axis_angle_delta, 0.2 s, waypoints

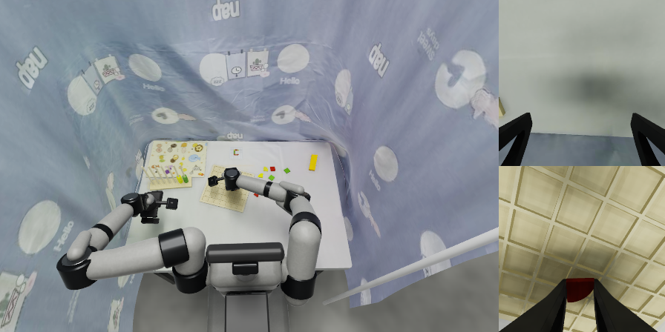R 451 57 24, 0 1 -100, 99 11 1, 24. L 288 370 141, 2 -3 -100, -100 2 -2, 89. Camera -152 -3 1250, 51 -2 -86, -4 -100 0

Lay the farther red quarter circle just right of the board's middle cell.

right position: 0.0 0.0 -0.1; rotation: -0.55 -0.77 0.33 0.3; gripper: 1.9
left position: 0.0 0.0 0.0; rotation: 0.66 -0.69 0.30 0.2; gripper: 8.9
